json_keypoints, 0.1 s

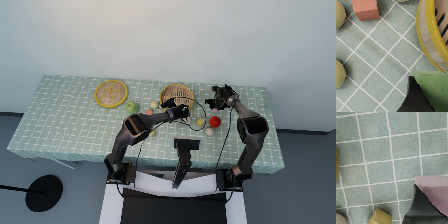R 392 -224 80, 17 -3 -99, -16 -99 0, 31. L 317 41 80, 33 25 -91, 61 -79 0, 31. Camera -168 43 1024, 48 2 -88, 6 -100 1
{"right": {"points": [372.4, -220.6, 197.9, 396.4, -198.7, 79.6, 388.3, -249.1, 79.6]}, "left": {"points": [277.6, 11.1, 189.5, 332.2, 20.5, 80.1, 301.0, 61.4, 80.1]}}

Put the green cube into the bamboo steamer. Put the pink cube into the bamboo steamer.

{"right": {"points": [372.2, -220.9, 197.7, 395.9, -201.4, 79.4, 388.5, -247.1, 79.4]}, "left": {"points": [280.4, 16.3, 210.9, 335.9, 22.3, 102.1, 308.5, 60.6, 100.4]}}
